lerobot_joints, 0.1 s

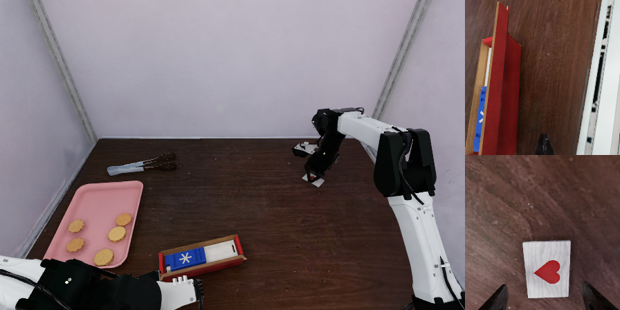R joints 11 142 126 -68 -5 -36, 495 -293 30, 8 10 -99, 73 -68 -1, 65. L joints -91 69 33 -16 -25 1, 67 106 91, 41 -55 -72, -91 -23 -35, 0. Camera -161 -2 665, 77 0 -64, 0 -100 0
{"right_j1.pos": 10.9, "right_j2.pos": 142.4, "right_j3.pos": 126.1, "right_j4.pos": -67.6, "right_j5.pos": -5.1, "right_j6.pos": -35.9, "right_grip.pos": 70, "left_j1.pos": -90.5, "left_j2.pos": 68.8, "left_j3.pos": 32.5, "left_j4.pos": -16.4, "left_j5.pos": -25.0, "left_j6.pos": 0.8, "left_grip.pos": 0}

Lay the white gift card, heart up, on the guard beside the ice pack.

{"right_j1.pos": 10.9, "right_j2.pos": 143.4, "right_j3.pos": 125.0, "right_j4.pos": -64.9, "right_j5.pos": -5.0, "right_j6.pos": -35.9, "right_grip.pos": 60, "left_j1.pos": -90.5, "left_j2.pos": 68.8, "left_j3.pos": 32.5, "left_j4.pos": -16.4, "left_j5.pos": -25.0, "left_j6.pos": 0.8, "left_grip.pos": 0}
